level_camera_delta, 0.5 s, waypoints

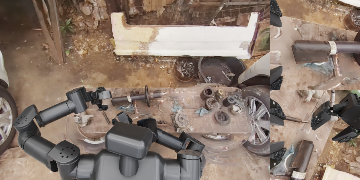R -85 1194 365, -42 67 61, 82 -1 58, 35. L -168 1214 500, 38 88 30, 15 26 -95, 82. Camera 1317, 2 90 43, 100 -2 0

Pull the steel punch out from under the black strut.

R500499500501500500501 L499491509502499501500
